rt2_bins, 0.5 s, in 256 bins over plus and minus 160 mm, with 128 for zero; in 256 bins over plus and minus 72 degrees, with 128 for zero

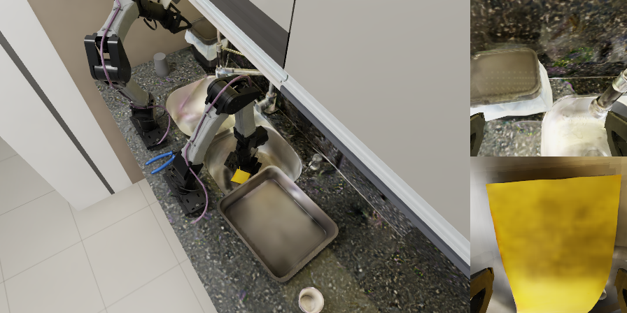R 255 -133 28, -4 -4 -100, 56 -83 1, 88. L 274 322 475, 85 0 -52, -1 -100 -2, 90. Camera -123 -676 1122, 30 48 -83, 85 -53 0

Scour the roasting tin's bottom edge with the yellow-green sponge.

0 127 128 130 128 128 129 35 128 126 127 127 128 128 0
